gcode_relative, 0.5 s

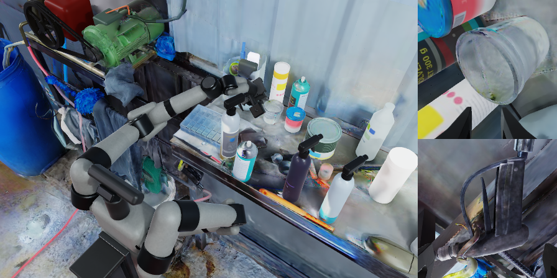R 299 48 -274, 96 19 -19, -26 64 -72, 75. L 649 -99 119, 59 -35 -72, -47 58 -67, 20. Camera -299 -523 1053, 54 38 -75, 58 -81 0

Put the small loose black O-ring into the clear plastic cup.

T1 G91 G1 X0.0 Y0.0 Z0.0 A0.0 B0.0 C0.0 S75.8
T2 G91 G1 X-57.1 Y78.1 Z1.3 A20.3 B-2.6 C-20.6 S58.8
